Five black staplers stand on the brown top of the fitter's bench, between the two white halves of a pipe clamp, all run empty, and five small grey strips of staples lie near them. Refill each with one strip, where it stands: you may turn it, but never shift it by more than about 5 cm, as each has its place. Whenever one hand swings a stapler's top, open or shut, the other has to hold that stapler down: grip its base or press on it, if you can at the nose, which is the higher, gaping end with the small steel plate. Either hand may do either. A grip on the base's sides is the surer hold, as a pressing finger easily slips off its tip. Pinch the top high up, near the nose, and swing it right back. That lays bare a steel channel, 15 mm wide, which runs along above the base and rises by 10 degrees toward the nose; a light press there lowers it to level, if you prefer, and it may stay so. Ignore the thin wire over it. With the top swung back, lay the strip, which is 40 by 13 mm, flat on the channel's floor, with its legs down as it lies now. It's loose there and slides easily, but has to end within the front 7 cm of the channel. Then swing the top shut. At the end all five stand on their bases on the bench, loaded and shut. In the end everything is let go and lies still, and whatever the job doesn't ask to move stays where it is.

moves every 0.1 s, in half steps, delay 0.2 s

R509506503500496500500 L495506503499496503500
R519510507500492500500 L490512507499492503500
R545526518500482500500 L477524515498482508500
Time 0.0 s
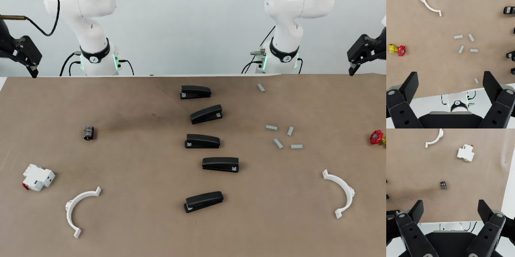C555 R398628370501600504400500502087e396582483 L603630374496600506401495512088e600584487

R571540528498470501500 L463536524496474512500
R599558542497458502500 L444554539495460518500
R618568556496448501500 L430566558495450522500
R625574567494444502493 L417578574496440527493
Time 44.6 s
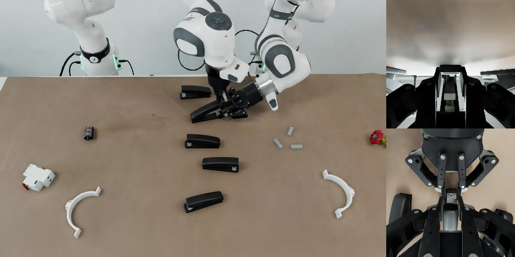C555 R525708419512599504527501404026e424592470 L523721418418552478526501404029e590585487

R505530497499502506490
R505530497497502507490
R503530498497502507490
R503530498497502507490
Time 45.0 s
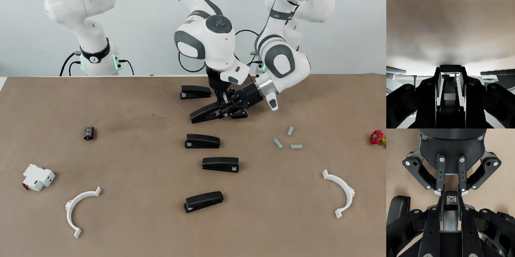C555 R526710419513599505527501404026e425593469 L523721418418552478527501404029e590585487

R503530498497502507490
R502526499497502507490
R501524497497502507490
R501520497497502507490
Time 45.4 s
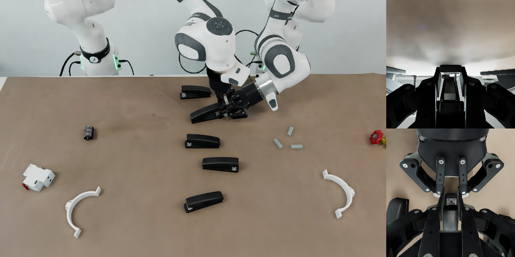C555 R526712419513599505527501404026e425593468 L523721418418552478526501404029e590585487

R499518498497502507490
R499518498497502507490
R499518498497502507490
R499516498497502507490
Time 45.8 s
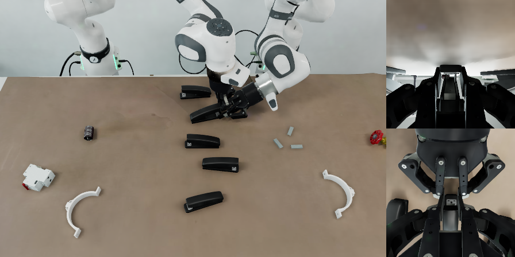C555 R526712419512599504527501404026e426594468 L523721418418552478526501404029e590585487

R499512498
R499512498
R499512498
R499506498499502503532 L500500500500500500529
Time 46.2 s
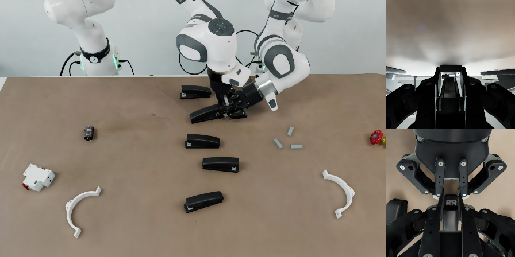C555 R526713419511599503527500404026e426594468 L523721418418553478526501404029e590585487

R500498500499502503532 L500498500500500500529
R496486501499502503532 L507496503500500500529
R491472497499502503522 L513492506500500500521
R483446485501514504511 L531480515500500500509
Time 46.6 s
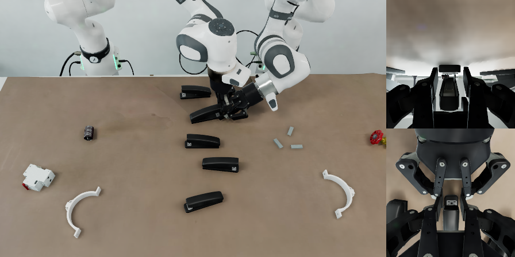C555 R527713420511599503527500404041e426594468 L523721417418553478527501404044e590585487

R474420471502528503500 L551472527
R474412453505558504500 L561450534
R476416437507582503500 L567432544
R480438429509600503500 L558412545
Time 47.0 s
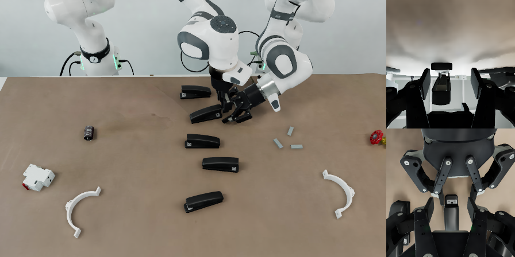C555 R527708418511599503516501401058e426593468 L526719415419553476528501404058e592584490

R488458427513608501500 L549402542498506501500
R495472430514612500500 L541410526498508501500
R504482430514614500500 L538426511499510498500
R509486430517614501500 L536454486501514497500
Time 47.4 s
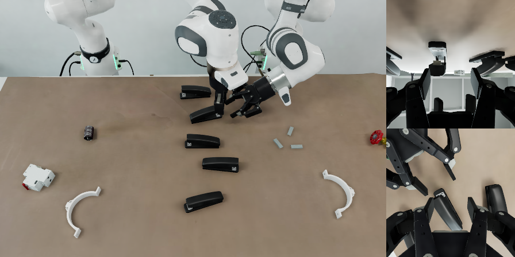C555 R525701408511599500464504407058e425593468 L532707414418552477528501404058e597582500

R513486429516614499500 L535476465501518497500
R514486426516614499500 L529492435502522499500
R511484426516614499500 L528506412504524499500
R511482426516614499500 L529520398507526500500
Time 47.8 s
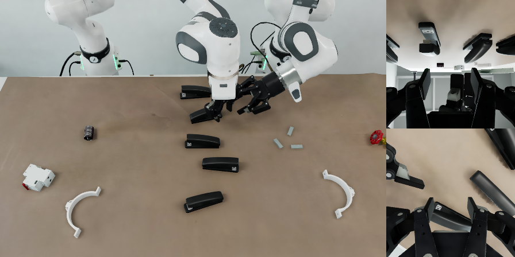C555 R526701398511599500419509443058e428596465 L537698407418553479523498403058e599582502

R511482426518614498500 L526530390509528499500
R513480425517614496500 L525534388509530499500
R512480423517614496500 L524532386509530499500
R512480423515614497500 L524528394507528500500
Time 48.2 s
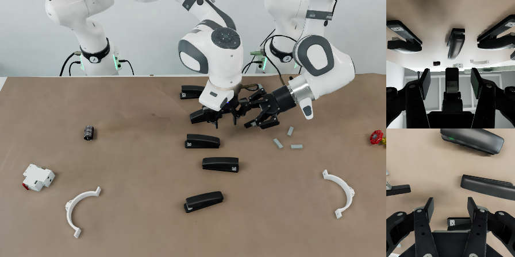C555 R527701389512599499401512498058e432600462 L541698389417554487514497401058e597585487

R510480424515614497500 L524524398507528500500
R513480425517614496500 L522524414508526502500
R513480425517614496500 L522526424508526502500
R513484425517612496500 L516536444508524502500
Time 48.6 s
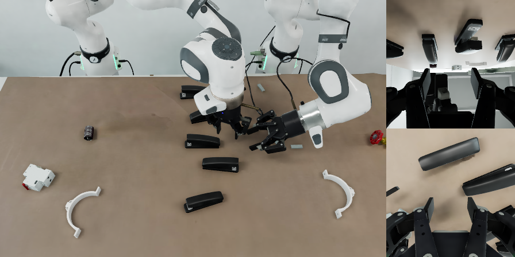C555 R529701379512599498417511555058e436605458 L544700370416554495504497400058e595592469

R514488426517610496500 L513548461508522502500
R517498434514600496500 L505564485508520502500
R519506442514592496500 L501574504508518502500
R521514452512578497500 L493576519507516503500
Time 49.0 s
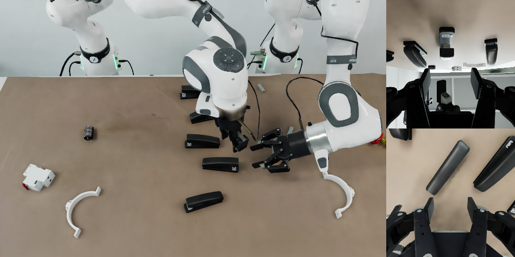C555 R530701370513599498454507589058e439610456 L545703360415553500498498400058e594599458

R521518460511568498500 L486572526504516502500
R519518471508554497500 L478556529502514503500
R516516477505542497500 L477542527502512503500
R512508482505530497500 L480528525499510503500
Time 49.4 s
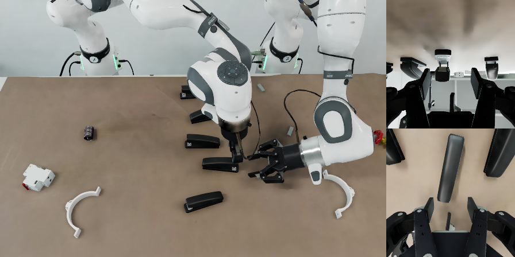C555 R533706365513599498493503600058e444617453 L543714359416554505494500400058e593605450

R510500482502522496500 L485520522499508503500
R506490480501514494500 L492514520499506503500
R503484479499510496500 L497510517
R501480480499506496500 L499508517
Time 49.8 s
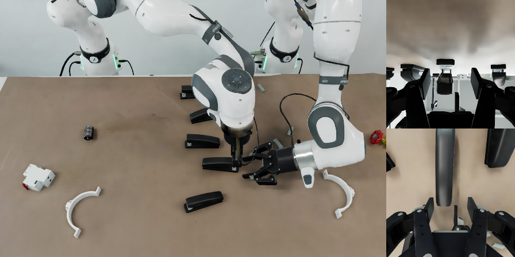C555 R535711365512599499508500600058e446621452 L540718360416553508492501400058e592608448

R501480480499506496500 L499508517
R502480482499504496500 L499508517
R501480483 L499508517
R499484484 L499508517
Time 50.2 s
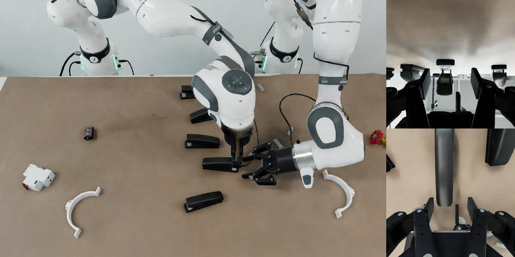C555 R535711364512599499509500600058e446621452 L540718360416553508492501400058e592608448

R499490491 L501506516
R499496498 L502502513
L505498511
R498502504 L504494509
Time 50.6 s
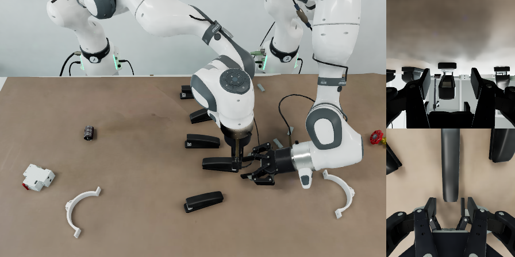C555 R535709362514599498511501599058e446622451 L539719361416553509490501400058e592608447

R498502504 L504494507
L503494508
L502494506
L499494506
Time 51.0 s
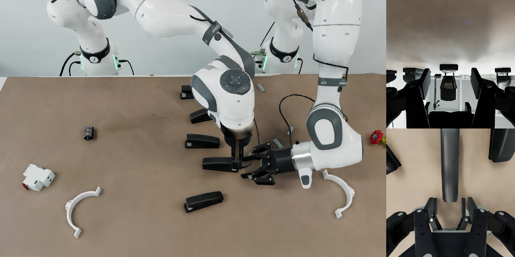C555 R535709362514599498511500599058e446622451 L540720361415552509490501400058e593609447

L501494504
L501494504
L502496503
L502496503
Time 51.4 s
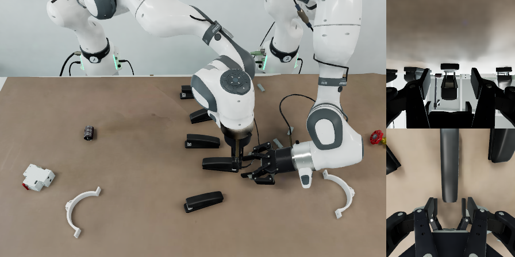C555 R535709362514599498511500599058e446622451 L539719361415552509490501401058e593608447

hold
hold
hold
hold
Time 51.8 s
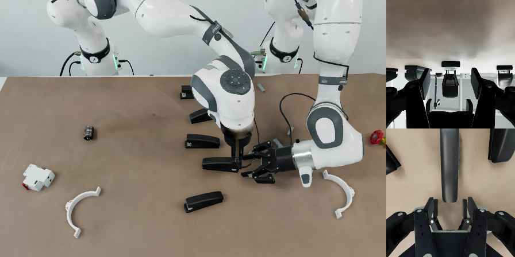C555 R535709362514599498511500599058e446622451 L540719362415552509490501401058e593608448

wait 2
R500502500 L494504499
R500506500 L487504499
R500508500 L484504498
R499512498 L480506499
R499514498 L477508498
R499514498 L479508497
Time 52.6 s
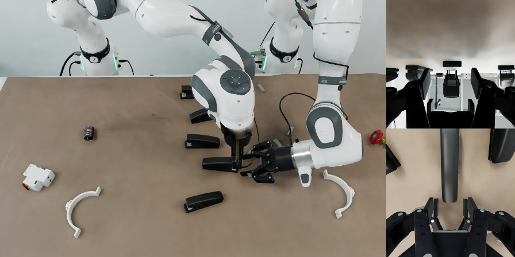C555 R535709363514599499510500599058e446622451 L539719363415552510489501401058e593608448

R499516498500500500496 L476510496
R501516497 L475512495
R501514497 L477514494
R502512496499502498495 L477516491498496497491
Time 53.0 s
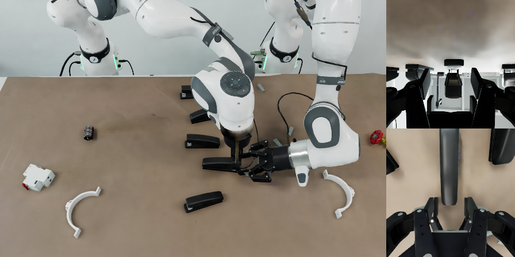C555 R535711363513599499510500599056e447622451 L537718363415551511488501401058e592608448

R502512496499502498495 L477518491498496497491
R503508493498502497491 L481518489499496498488
R503508493 L483518489
R503506493 L487516487
